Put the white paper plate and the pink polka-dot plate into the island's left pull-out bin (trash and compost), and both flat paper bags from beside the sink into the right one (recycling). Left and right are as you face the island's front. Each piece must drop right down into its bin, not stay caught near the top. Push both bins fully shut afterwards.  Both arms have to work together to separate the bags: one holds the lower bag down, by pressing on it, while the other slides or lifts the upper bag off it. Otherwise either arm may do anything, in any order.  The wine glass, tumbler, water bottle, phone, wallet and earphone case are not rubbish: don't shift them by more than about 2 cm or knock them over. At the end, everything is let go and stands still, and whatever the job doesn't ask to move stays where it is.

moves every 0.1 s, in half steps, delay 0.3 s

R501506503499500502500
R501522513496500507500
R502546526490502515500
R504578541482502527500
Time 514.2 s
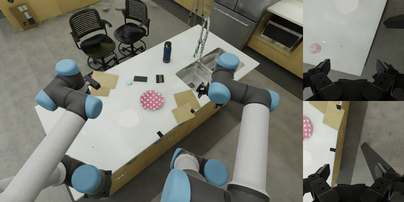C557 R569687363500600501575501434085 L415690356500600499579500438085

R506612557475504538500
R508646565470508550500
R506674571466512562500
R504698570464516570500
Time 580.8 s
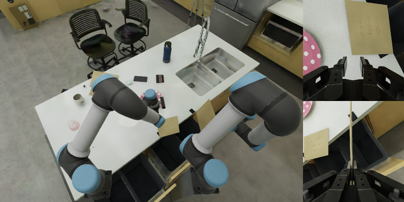C557 R614781382466590527594533510003 L508800408520598503513500401026

R501518503498502499498
R500538507498502496498
R499566509496502492498
R496592514495502489498
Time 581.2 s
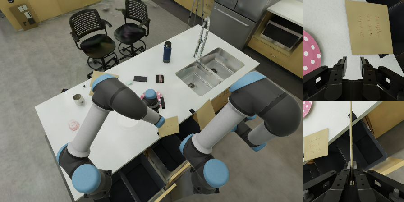C557 R614781382466590528594532510003 L508800408520598503513500401026

R492618516493504486498
R486638514492504483498
R476654511493506481498
R467664507493506478498
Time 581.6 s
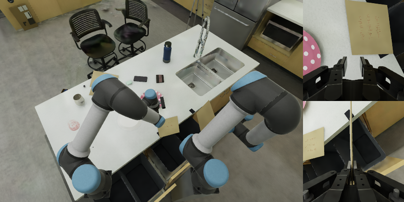C557 R615787383469591527595530508003 L508800408520598503513500401026

R456668497494508477498
R446668491497508476498
R438664481498508474498
R432656472499508476498
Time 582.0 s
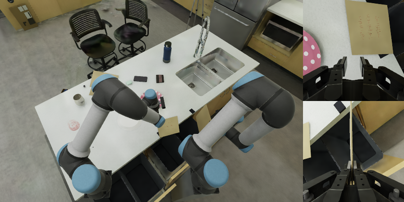C557 R613804384477594525597522505003 L508800408520598503513500401026

R428642464501510477498
R428626457502510479498
R430610454502508482498
R436590455501508484498
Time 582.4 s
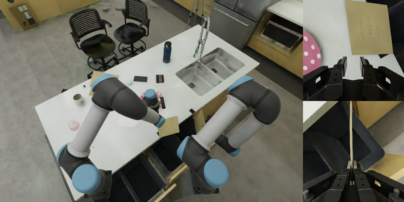C557 R606823383489596524599512501003 L508800408520598503513500401026

R445572459502506487498
R457552467501504491498
R471534479502502494498
R481522485
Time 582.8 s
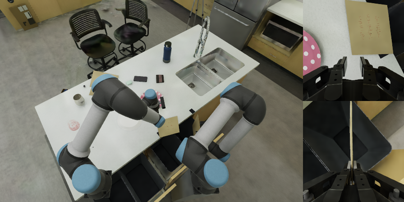C557 R599836378498597525600503497003 L508800408520598503513500401026

R488514492
R492510494
R492508497
R494506498
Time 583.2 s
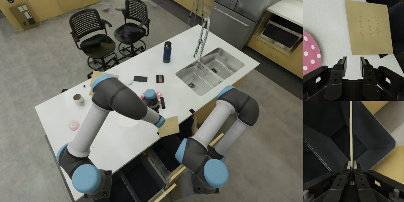C557 R595841375501597526600500495003 L508800408520598503513500401026

R494506498
R497504498
hold
hold
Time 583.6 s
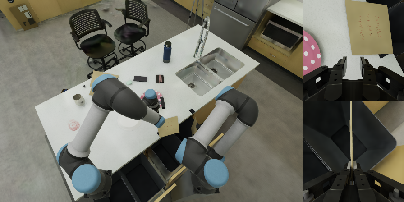C557 R594841374501597526600500496003 L508800408520598503513500401026

hold
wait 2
R502498501500500500538
R502498501500500500538
R502498501500500500538
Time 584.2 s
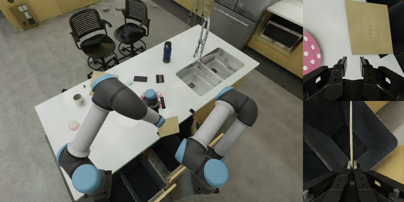C557 R594842374501597526600500496003 L508800408520598503513500401026

R502498501500500500538
R502498501500500500524
R502500501500500500509
hold
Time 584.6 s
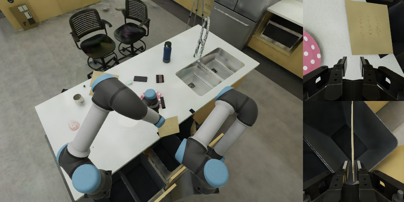C557 R594842374501597526600500496024 L508800408520598503513500401026

hold
hold
hold
hold
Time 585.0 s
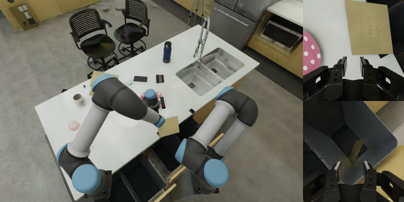C557 R594842374501597526600500496040 L508800408520598503513500401026

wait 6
R498454499
R498410499
R498366499
R498338499
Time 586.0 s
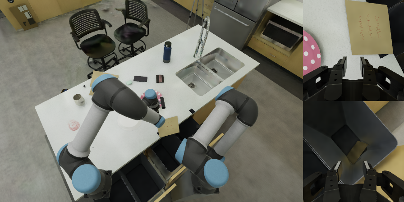C557 R594842374501597526600500496040 L508800408520598503513500401026

R497368498
R497408498
R497446498
R497474498
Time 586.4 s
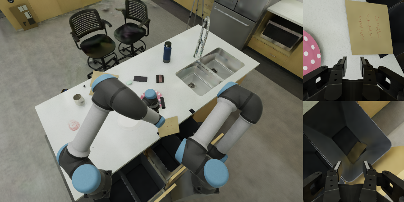C557 R595829375501597526600500496040 L508800408520598503513500401026

R497488498
R497494498
R497498498
hold
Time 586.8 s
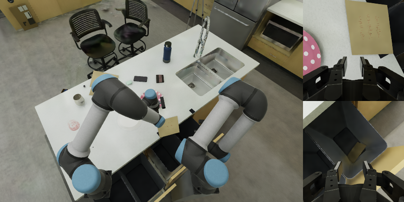C557 R595820375501597526600500496040 L508800408520598503513500401026

hold
hold
hold
hold
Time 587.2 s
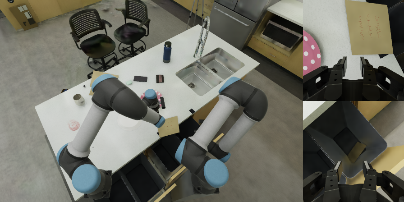C557 R594819374501597526600500496040 L508800408520598503513500401026

R499504502499500502500
R493512503497498508500
R487524506496494514500
R479536510492490523500
R472544513491486532500
R466550516491484539500
R461550520491482547500
R459544523490482551500
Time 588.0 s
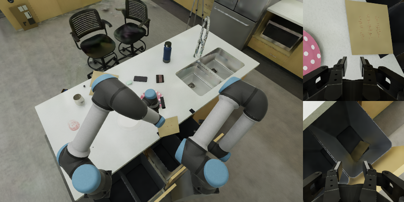C557 R592822375495597524600505498040 L508800408520598503513500401026

R456536526492484555500
R460524528494486556500
R463514531495488554500
R469504530497490551500
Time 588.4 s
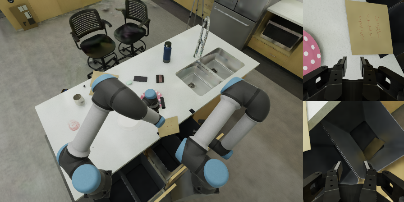C557 R587828377476595518597524504040 L508800408520598503513500401026

R474496528499494545500
R482492524499496538500
R490490519501498527500
R496492514501498517500
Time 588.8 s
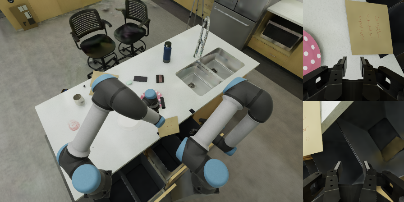C557 R582831380454588514589545509040 L508800408520598503513500401026

R501494510501500510500
R503496507
R504496505
R504496505
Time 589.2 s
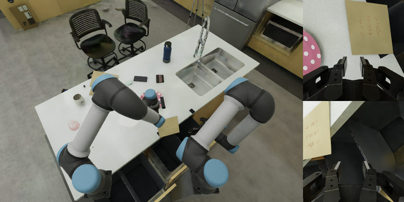C557 R580831382443581513582556510040 L508800408520598503513500401026

R505496503
R503498502
hold
hold
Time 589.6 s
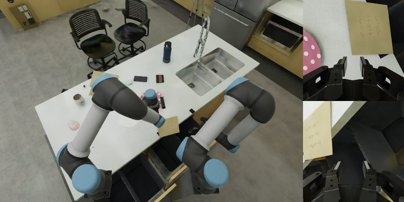C557 R580830382441580513581558509040 L508800408520598503513500401026

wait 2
R497502501500498500500
R493506500500498507500
R484514499496498517500
R474520500494496527500
R467526500491498539500
R460528500489498550500
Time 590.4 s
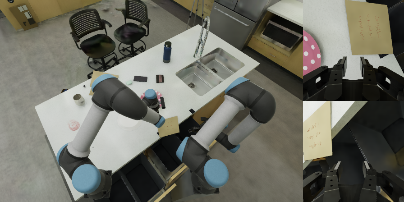C557 R580830383441580513581558510040 L508800408520598503513500401026

R457524503489500557500
R457520507488502562500
R459512511489506564500
R464504515489508564500
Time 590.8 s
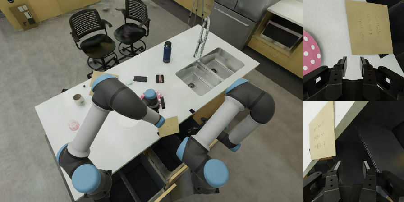C557 R577833383430571510572569509040 L508800408520598503513500401026

R471498519490512563500
R478494522490512558500
R485492523490514551500
R490492519491512542500
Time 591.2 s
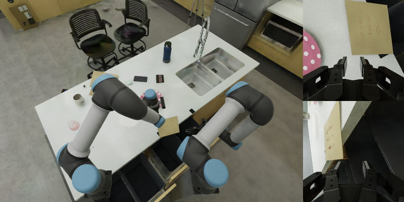C557 R573834384415551508552585505040 L508800408520598503513500401026

R493494514492510531500
R494496508494506520500
R495498504497504512500
R497500501498502506500
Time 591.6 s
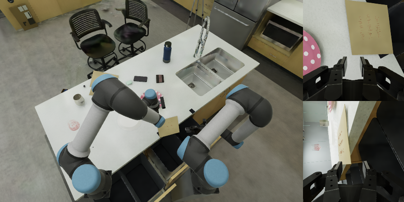C557 R571833387406532511532595500040 L508800408520598503513500401026

hold
R497502498
R497502498
R497502498
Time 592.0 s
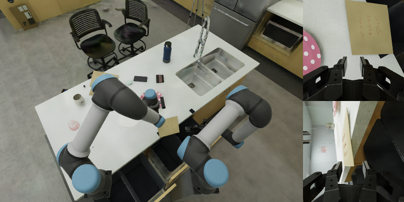C557 R571833388404527513527596498040 L508800408520598503513500401026

hold
hold
hold
hold
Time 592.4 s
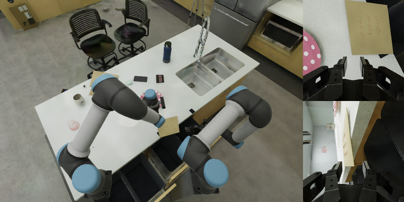C557 R570833388404526513526597497040 L508800408520598503513500401026

hold
R457508510
R376520521
R334524522
R352520517
R392512510
R436506503
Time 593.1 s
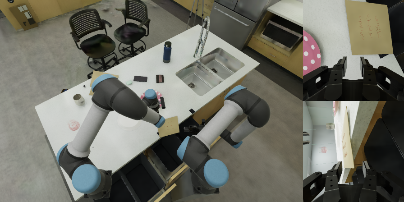C557 R565834389404526513526597497040 L508800408520598503513500401026

R467502500
R484500499
R491500499
R496500499
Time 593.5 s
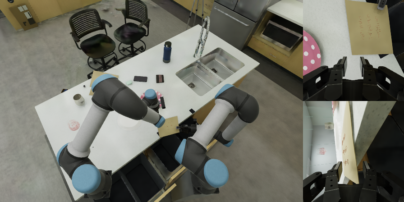C557 R551836391404526513526597497040 L508800408520598503513500401026

hold
hold
hold
R503500499500500500460
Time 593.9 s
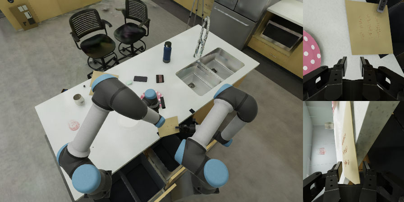C557 R549836391404526513526597497040 L508800408520598503513500401026

R503500499500500500460
R503500499500500500460
hold
R502500501500500500475
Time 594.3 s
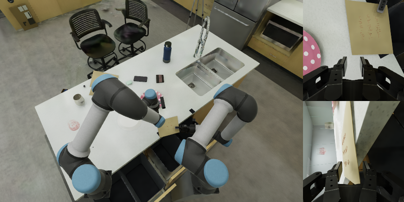C557 R549836391404526513526597497040 L508800408520598503513500401026

R502500501500500500487
R502500501500500500488
R502500501500500500489
R502500501500500500490
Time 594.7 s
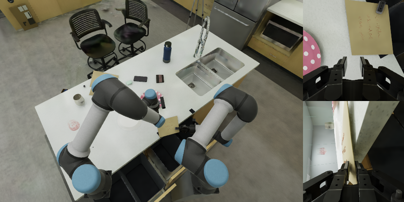C557 R549836391404526513526597497011 L508800408520598503513500401026

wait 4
R500496500
R500492500
R500458500
R500422500
R500390500
R500368500500500500491
R500394500500500500493
R498424499500500500493
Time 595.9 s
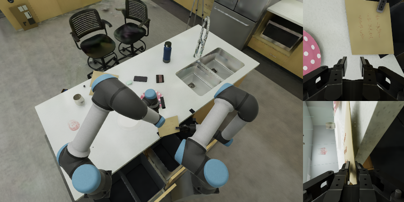C557 R549832391404526513526597497008 L508800408520598503513500401026

R498454499500500500494
R498476499
R499486502
R499492502
